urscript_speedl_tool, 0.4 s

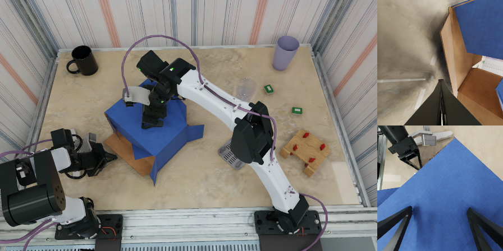R -145 776 484, -50 86 -2, -6 -1 100, 90. L -266 913 393, 60 69 40, 59 -72 37, 0. Camera 936, -1 87 50, 100 1 0

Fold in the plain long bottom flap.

speedl(in_tool([0.000, 0.000, 0.000, 0.00, 0.00, 0.00]), a=5) # right
rq_move(0) # right
speedl(in_tool([-0.007, 0.000, 0.010, 0.01, -0.03, -0.02]), a=5) # left
rq_move(255) # left
